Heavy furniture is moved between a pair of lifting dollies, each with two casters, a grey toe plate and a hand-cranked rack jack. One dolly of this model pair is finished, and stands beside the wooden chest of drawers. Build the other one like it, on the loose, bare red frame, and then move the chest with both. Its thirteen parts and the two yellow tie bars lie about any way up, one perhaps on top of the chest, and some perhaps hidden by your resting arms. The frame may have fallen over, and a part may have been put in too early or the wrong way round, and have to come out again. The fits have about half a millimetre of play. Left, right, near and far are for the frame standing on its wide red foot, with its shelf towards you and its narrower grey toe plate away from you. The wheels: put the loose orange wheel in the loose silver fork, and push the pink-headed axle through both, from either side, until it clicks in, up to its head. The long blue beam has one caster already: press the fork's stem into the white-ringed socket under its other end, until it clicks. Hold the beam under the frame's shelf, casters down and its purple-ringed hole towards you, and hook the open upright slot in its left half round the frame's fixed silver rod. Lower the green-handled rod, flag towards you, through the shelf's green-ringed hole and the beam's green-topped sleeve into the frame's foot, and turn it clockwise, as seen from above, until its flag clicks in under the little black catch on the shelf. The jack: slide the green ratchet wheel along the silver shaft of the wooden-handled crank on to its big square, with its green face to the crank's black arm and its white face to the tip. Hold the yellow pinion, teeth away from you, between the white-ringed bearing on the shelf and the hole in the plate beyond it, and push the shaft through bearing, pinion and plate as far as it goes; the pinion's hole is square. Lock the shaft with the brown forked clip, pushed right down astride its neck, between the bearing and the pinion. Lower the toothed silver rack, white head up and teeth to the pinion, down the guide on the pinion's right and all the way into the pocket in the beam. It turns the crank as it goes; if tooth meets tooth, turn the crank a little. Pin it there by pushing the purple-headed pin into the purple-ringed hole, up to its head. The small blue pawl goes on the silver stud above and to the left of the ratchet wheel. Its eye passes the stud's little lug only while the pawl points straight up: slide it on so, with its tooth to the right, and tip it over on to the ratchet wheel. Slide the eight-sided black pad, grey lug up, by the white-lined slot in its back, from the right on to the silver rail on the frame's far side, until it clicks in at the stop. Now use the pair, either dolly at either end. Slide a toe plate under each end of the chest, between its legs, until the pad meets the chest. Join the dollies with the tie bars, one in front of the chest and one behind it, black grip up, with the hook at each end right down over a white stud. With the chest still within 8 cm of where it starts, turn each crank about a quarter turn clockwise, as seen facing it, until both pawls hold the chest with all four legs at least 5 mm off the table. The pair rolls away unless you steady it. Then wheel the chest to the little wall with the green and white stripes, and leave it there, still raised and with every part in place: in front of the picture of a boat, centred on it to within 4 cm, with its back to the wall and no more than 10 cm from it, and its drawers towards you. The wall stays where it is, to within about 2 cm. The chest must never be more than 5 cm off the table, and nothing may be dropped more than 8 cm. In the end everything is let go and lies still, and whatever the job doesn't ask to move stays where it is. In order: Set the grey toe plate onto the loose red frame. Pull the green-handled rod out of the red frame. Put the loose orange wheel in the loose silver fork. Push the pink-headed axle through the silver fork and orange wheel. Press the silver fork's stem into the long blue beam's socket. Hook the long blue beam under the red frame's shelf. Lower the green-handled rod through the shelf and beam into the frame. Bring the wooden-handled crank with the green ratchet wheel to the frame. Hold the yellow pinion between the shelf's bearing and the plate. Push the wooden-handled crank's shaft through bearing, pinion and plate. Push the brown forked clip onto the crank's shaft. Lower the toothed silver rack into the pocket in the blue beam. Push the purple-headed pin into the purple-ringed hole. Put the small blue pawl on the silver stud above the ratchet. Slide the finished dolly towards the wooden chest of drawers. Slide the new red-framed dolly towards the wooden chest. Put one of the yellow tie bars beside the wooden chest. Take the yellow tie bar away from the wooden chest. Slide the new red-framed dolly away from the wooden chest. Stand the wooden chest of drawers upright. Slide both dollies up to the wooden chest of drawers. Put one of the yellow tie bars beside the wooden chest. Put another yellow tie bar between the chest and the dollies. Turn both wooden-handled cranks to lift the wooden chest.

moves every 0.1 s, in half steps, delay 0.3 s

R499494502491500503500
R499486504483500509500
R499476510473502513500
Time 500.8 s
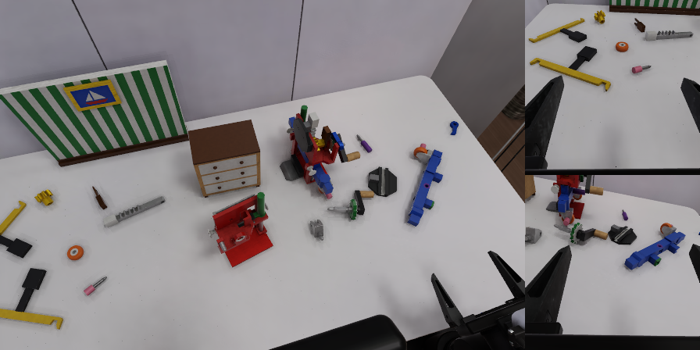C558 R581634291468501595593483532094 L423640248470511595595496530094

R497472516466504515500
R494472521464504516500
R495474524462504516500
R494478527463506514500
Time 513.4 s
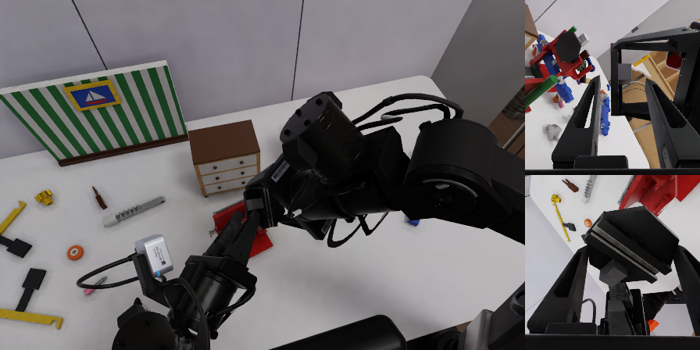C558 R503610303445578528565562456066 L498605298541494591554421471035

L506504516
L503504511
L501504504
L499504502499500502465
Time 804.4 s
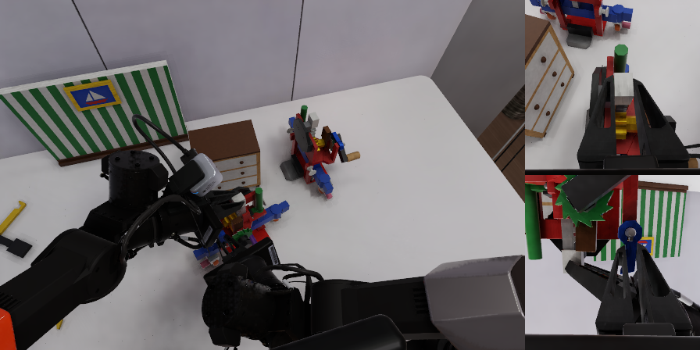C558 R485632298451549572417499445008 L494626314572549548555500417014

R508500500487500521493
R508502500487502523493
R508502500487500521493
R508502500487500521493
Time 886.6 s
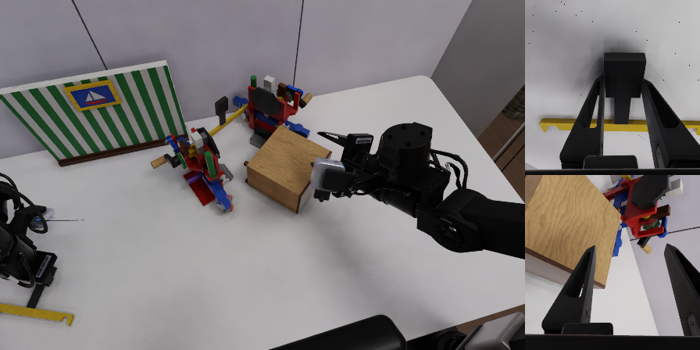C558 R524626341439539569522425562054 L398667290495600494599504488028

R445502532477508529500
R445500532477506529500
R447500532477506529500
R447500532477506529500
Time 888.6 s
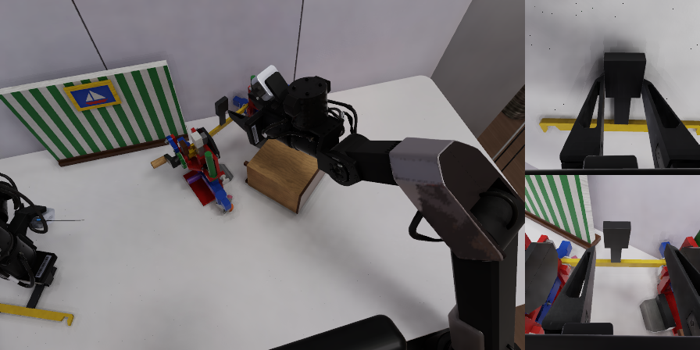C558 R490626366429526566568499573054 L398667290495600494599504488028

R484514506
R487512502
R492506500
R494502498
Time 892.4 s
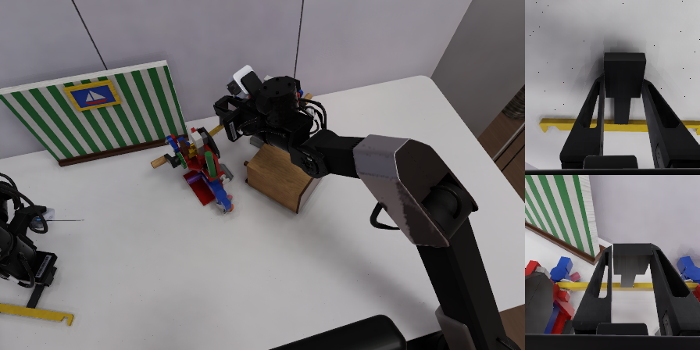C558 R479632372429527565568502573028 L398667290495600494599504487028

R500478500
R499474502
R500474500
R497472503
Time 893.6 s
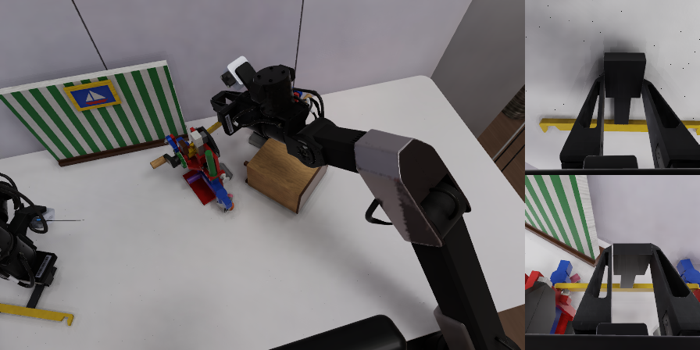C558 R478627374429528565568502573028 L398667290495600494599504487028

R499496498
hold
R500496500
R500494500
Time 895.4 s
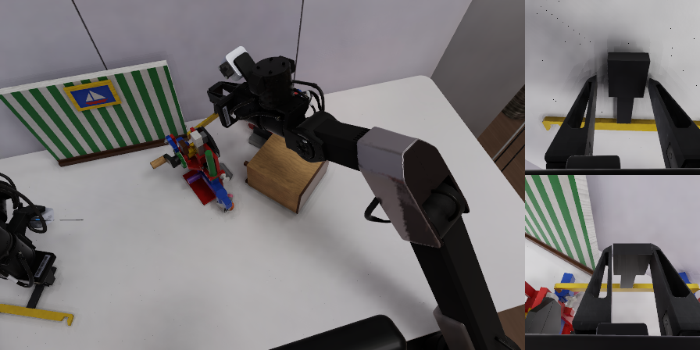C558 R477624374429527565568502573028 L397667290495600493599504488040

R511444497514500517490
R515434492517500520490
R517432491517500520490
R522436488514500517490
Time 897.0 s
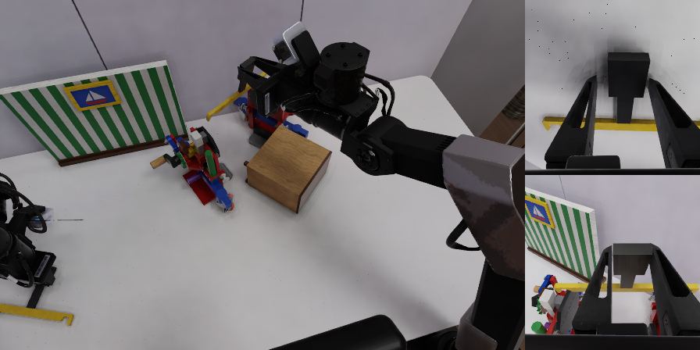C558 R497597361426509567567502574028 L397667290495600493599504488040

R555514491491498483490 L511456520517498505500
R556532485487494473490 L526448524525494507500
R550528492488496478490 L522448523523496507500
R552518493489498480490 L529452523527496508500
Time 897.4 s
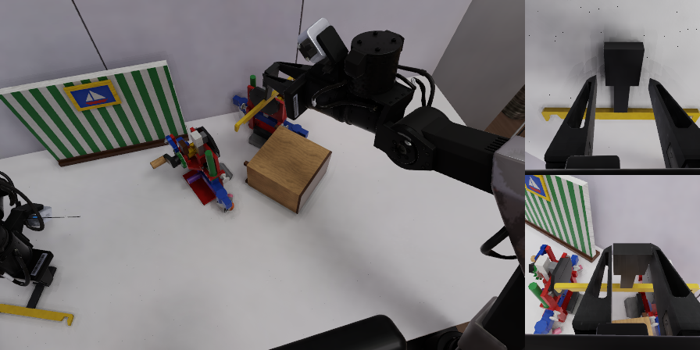C558 R505600358425524562563497577028 L399664290497600492599502489040

R558528488487496473490 L539454530535490510500
R552526493490498478490 L537462523529494509500
R550526494489498480490 L539456522530494511500
R555536489485496475490 L543456523532488512500
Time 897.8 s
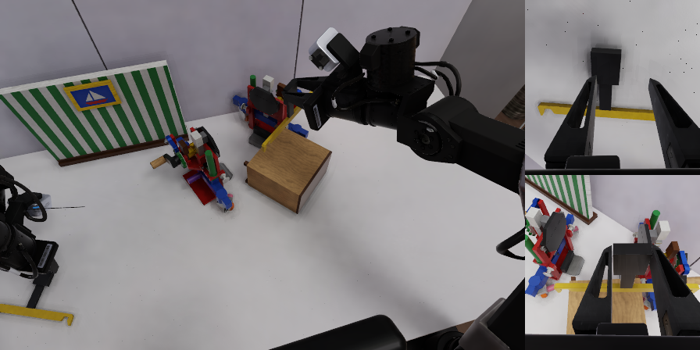C558 R515608355430544556559494580028 L405657295493599507600507495040

R552532494486498477490 L544462521528494510500
R552532494488498478490 L541460523530492511500
R557538490485496473490 L545460526532486512500
R550536492485498479490 L542464521526490510500
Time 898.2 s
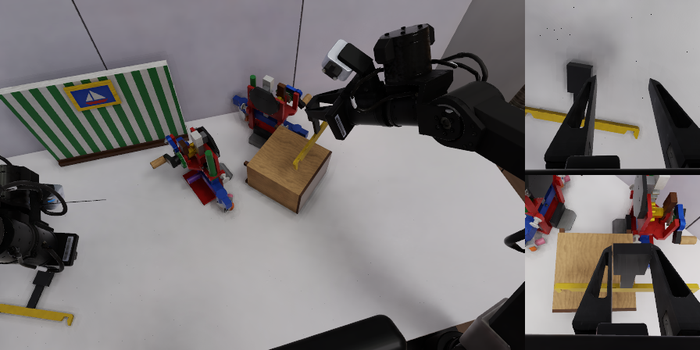C558 R525614353437559550556491582028 L414652299487596523599513502040

R549534496485498479490 L539462522528490510500
R557540492485496473490 L544462528532486512500
R550534494486498477490 L539466522527492508500
R550536494486498477490 L539468524527492508500
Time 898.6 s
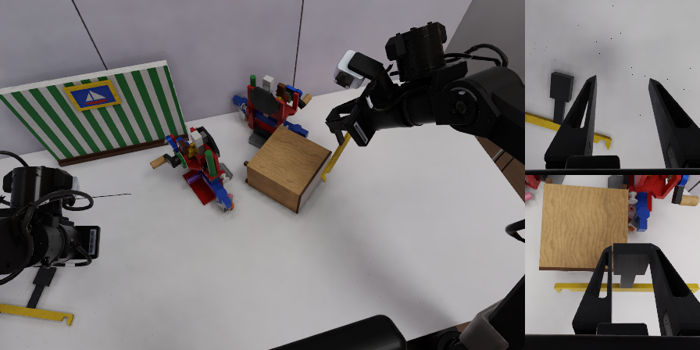C558 R534620350445572543551489585028 L421648303477590536597519514040

R559540490485496473490 L541464531533486510500
R550534492486498477490 L540470526525492507500
R550534492486498477490 L540466526527492506500
R557540490483494472490 L544458534535488508500
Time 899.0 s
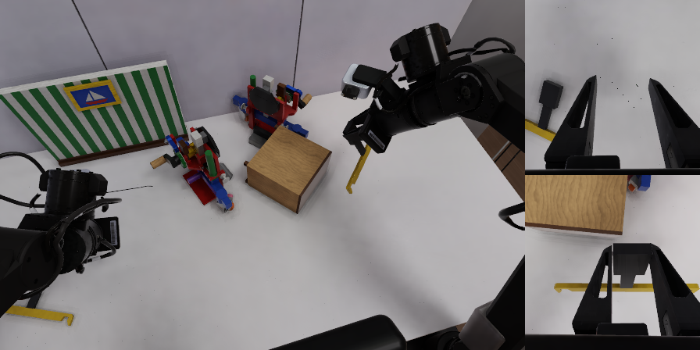C558 R544627348458584534546488588028 L429643308468581549594522526040

R548534491485498479490 L543464530528494504500
R546536493485498479490 L542468527526494504500
R555540489483494472490 L544458534534490506500
R549530489485496479490 L546464528528494504500
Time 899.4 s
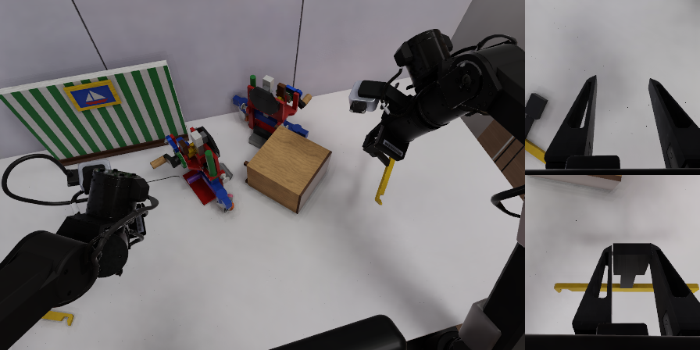C558 R554634346471593524541489590028 L438638313462570560592521534040

R547534491485496479490 L546464528528494504500
R555538489483494474490 L551456534534492504500
R549532489483496478490 L548462529529494502500
R549534489483496478490 L548464527527494502500
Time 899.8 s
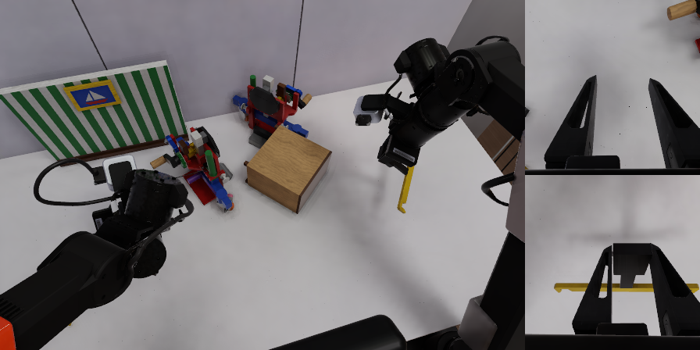C558 R562639344485598516535490593028 L444633318454557568588519544040

R554538487483494474490 L554458530532492503500
R550534488484496476490 L552462528531494501500
R550538486484498476490 L555468527529492502500
R557542484483496474490 L558464530530490503500
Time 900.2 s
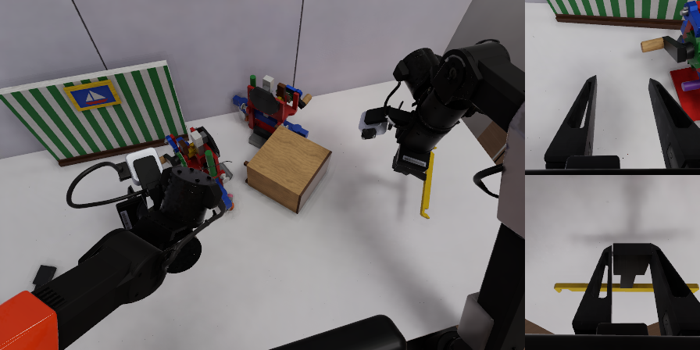C558 R572645342502600507529493595028 L454627324449542575585513550040

R550536486484498476490 L557468527527492502500
R550542486486498477490 L550482527522492502500
R551546484486498475490 L545484530520490502500
R545542482487500480490 L540488526517492499500
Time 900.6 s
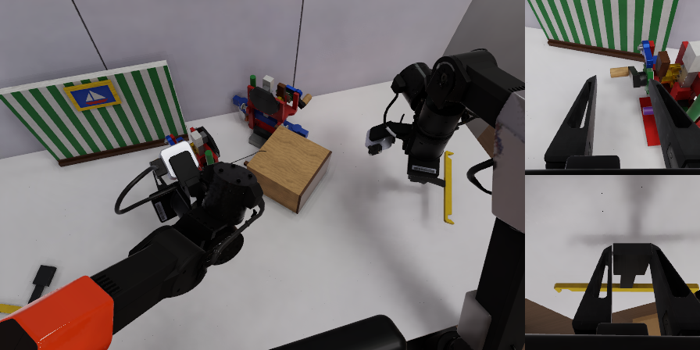C558 R581652340518598498526498597028 L465623329444527579582506556040

R525540486493500489490 L531498522511496499500
R511538493 L520500516507498498500
R506536493 L514500515
R506528493 L509496511
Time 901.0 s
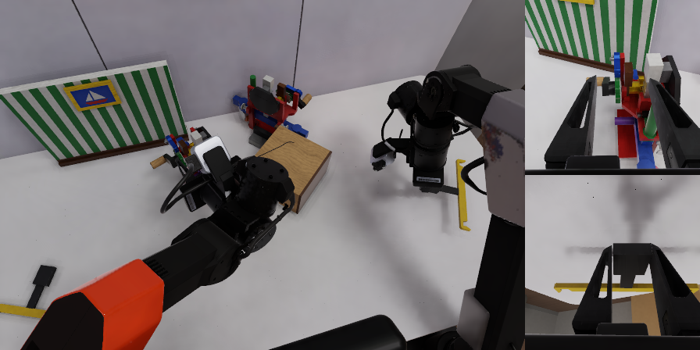C558 R588659338530595493524500597028 L472622334440519578580502560040

R506520493 L510494509
R506514495 L510494507
R505514497 L508492507
R506514495 L508494507
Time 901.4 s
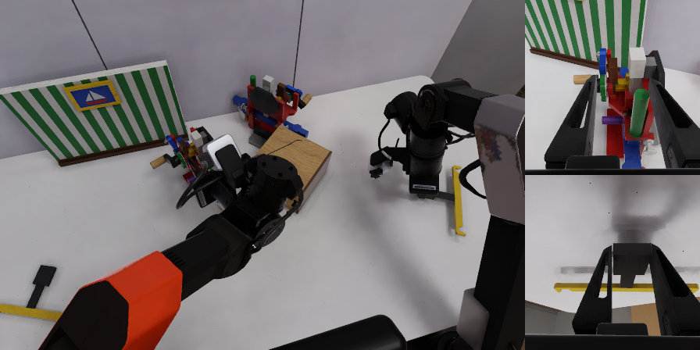C558 R588664338530595493524500597028 L474625336440518578580502560040

R506514495 L508492509
R506512495 L508492509
R506508495 L503490503
R506504495 L500486500
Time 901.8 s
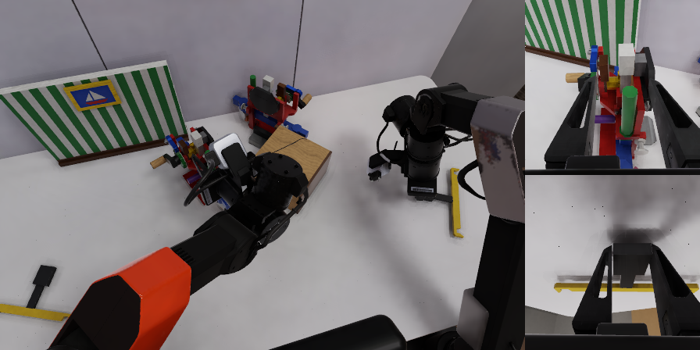C558 R588666338530595493524500597028 L476626338440518578580502560040

R506502495 L499484498
R506502495 L499484498
R506502495 L499482498
R506502495 L499484498
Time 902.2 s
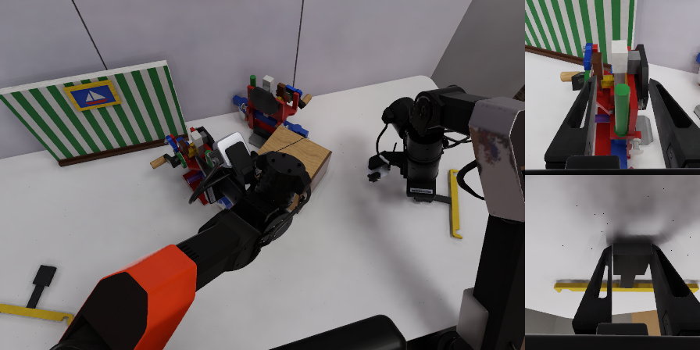C558 R588667338531595493524500597028 L477627339440518578580502560040

R503502497 L499486498
L498490499
L500494500
L500496500
hold
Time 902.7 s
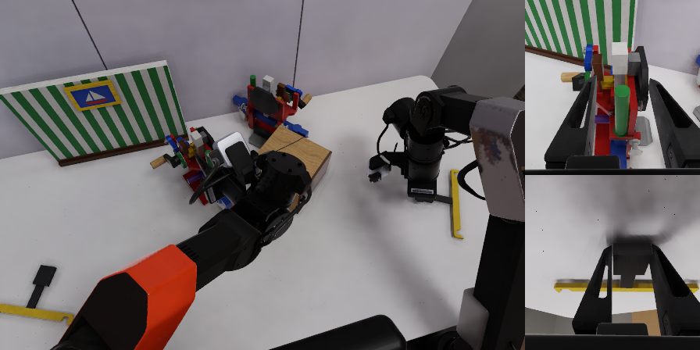C558 R589667338531595493524500597028 L477626339440518578579502561040

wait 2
L489500509500500500491
L482500520500500500491
L479502523499502498494
L477504520
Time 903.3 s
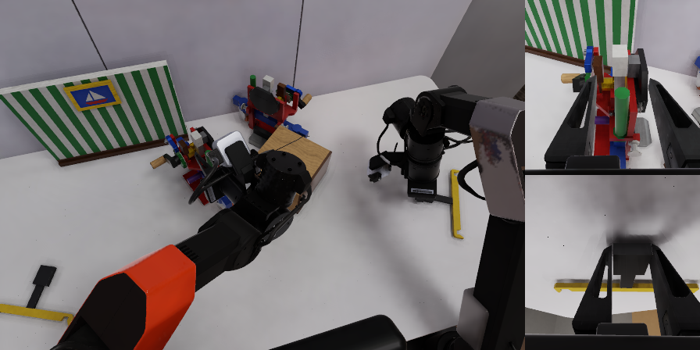C558 R589667338531595493524500597028 L477625339440518578579500561037

L486502513
L488502511
L490504512
L487504515
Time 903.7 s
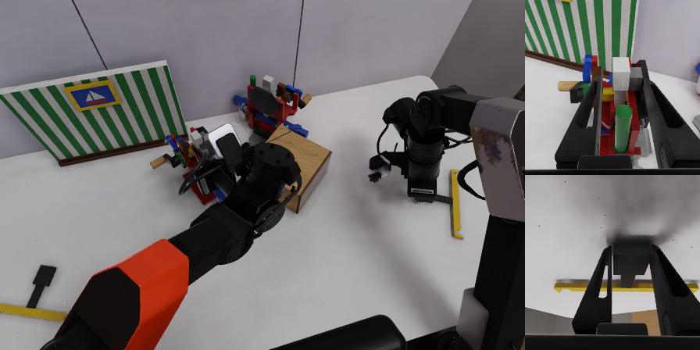C558 R589667338531595493524500597028 L474625343441518578580499560032

L489506516
L489506516
L493504510
L496504507
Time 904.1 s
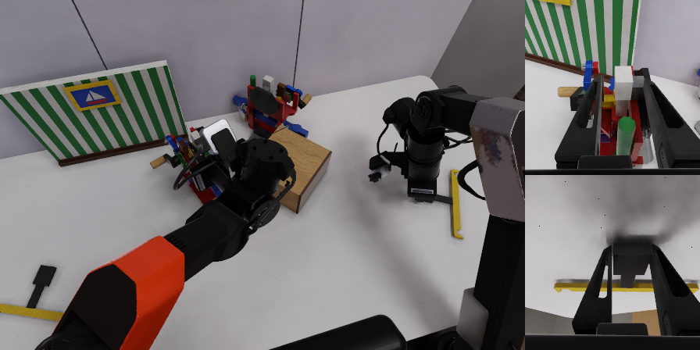C558 R589667338531595493524500597028 L472625344441518579580499560032

L499504504500500500468
L499504504500500500468
L499504504500500500481
L499504504500500500487
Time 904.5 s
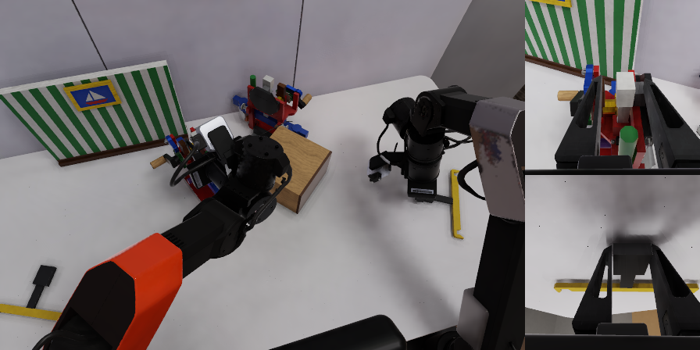C558 R589667338531595493524500597028 L471625345441518579580499560019

L498504501500500500487
L498504501500500500487
hold
hold
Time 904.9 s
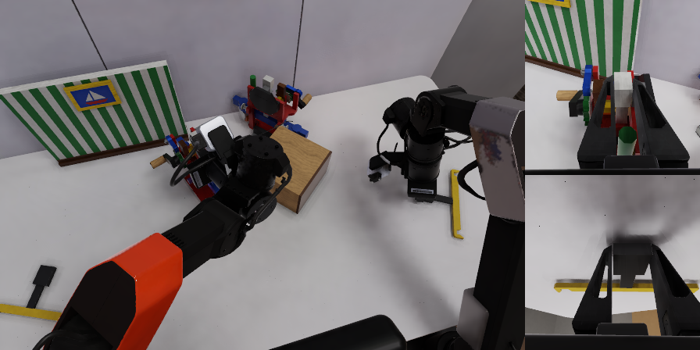C558 R589667338531595493524500597028 L471625345441518579580499560014

hold
hold
hold
hold
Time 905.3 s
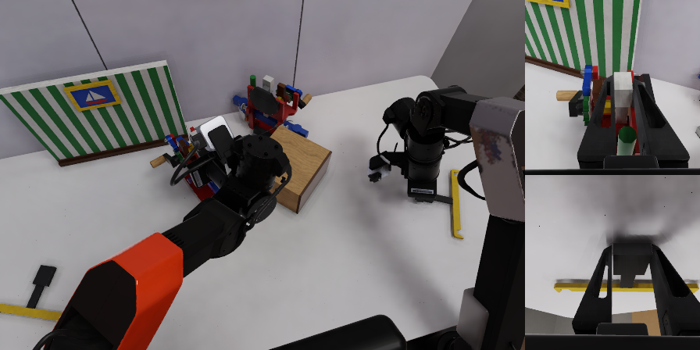C558 R589667338531595493524500597028 L471625346441518579580499560014

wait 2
R500502500498500499514
R500502500498500499514
R500502500498500499512
R499502504
R498502506
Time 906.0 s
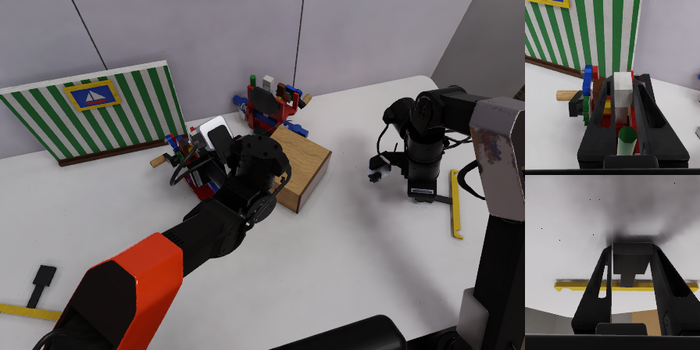C558 R589667337531595491524501597039 L471625346441518579580499560014

R498502506
R498502506
R491482508 L501488498
R483464509504500501500 L503476497
R461450520509492511460 L486468492
R443442529515484521460 L469464485500504500490
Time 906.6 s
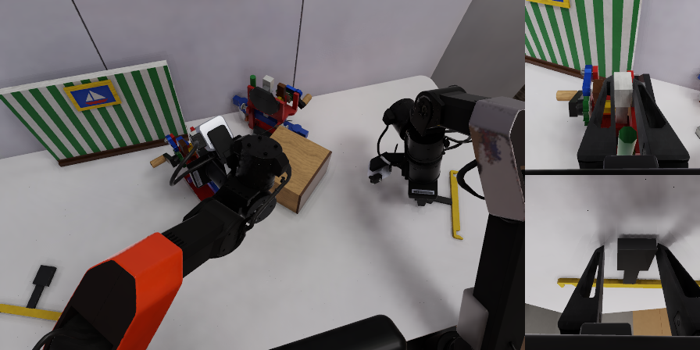C558 R589667337531594490524503597040 L471625346441518579580499560014

R436448533519478528474 L443466473502506501490
R435456535520478531494 L423470465504506501490
R455470524517486520500 L440472470506502500490
R459472525517486522500 L443472468506502500490
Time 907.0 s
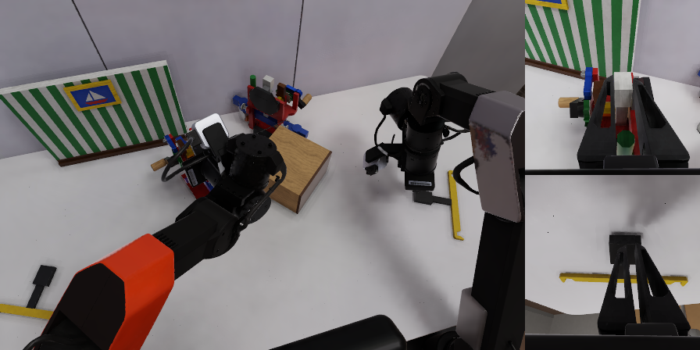C558 R582661340522597494517502598000 L468624344445520581583501556014

R453474526514482529500 L443476468504506499490
R467476521513488520500 L452474473
R468478524515488521500 L440474472504500499490
R461478526514482529500 L440476470506506500490
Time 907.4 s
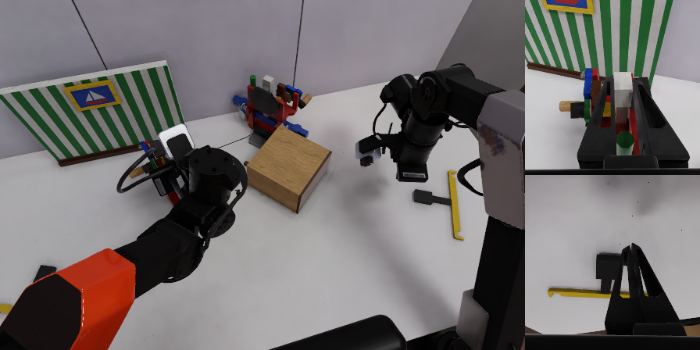C558 R573658344505600501506498600000 L457624340450520584586501551014

R471480521512488522500 L450474473506504500490
R475484520510488522500 L441474472506502500490
R466488523510484528500 L441476474507506498490
R477490520510490522500 L449474476506502500490
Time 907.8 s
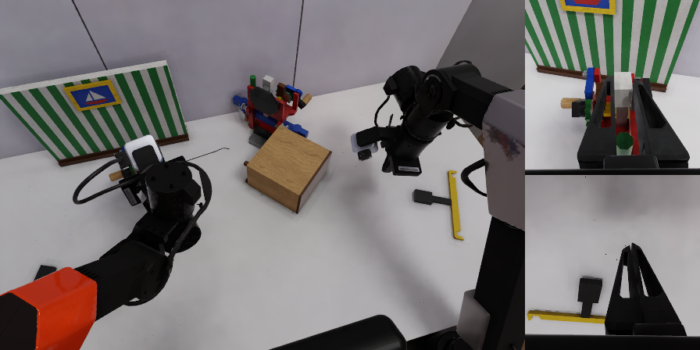C558 R567657348490599507499493600000 L446624335452520585587502549014

R480492519510488522500 L440474478506500502490
R472492523512484529500 L439476480506508500490
R480490519510490522500 L449474483507504498490
R482494518508490521500 L439476480506500500490
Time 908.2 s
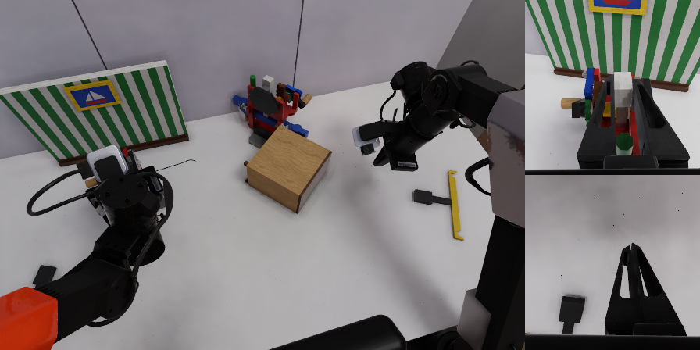C558 R562656351473596509491488599000 L437624332456521587590502544014

R473492521510484528500 L439476482506506500490
R482494520508490521500 L449474483508502500490
R484496518508490521500 L439476482508500502490
R475494520512484529500 L438476484508506500490
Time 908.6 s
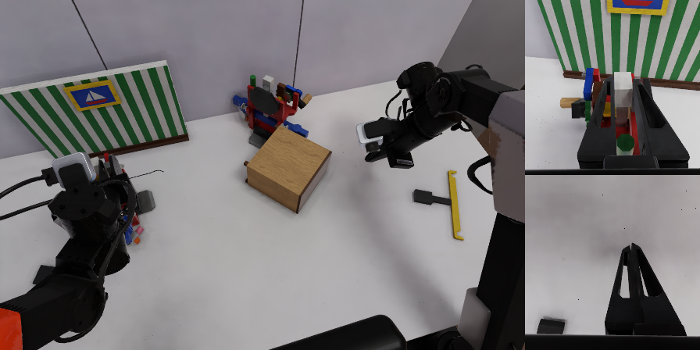C558 R558656355455589511485480597000 L427624329463522590593500538014

R482494518508490521500 L448476485508502502490
R480494517508488521500 L442480483505500504490
R469490520514484529500 L444480485506506502490
R480490519511490520500 L456480487506502502490
